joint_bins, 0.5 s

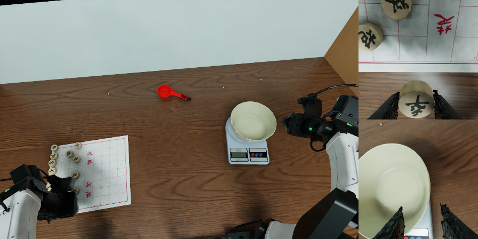R joints -35 84 62 -35 -29 -15, 338 -399 178, 67 12 -74, -13 -95 -27, 32. L joints 32 74 40 -56 2 29, 158 342 65, 1 -2 -100, 6 -100 2, 25. Camera 23 -15 813, 50 -3 -87, -10 -99 -2

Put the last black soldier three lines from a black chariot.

128 128 128 128 128 128 89 130 134 120 143 128 130 61
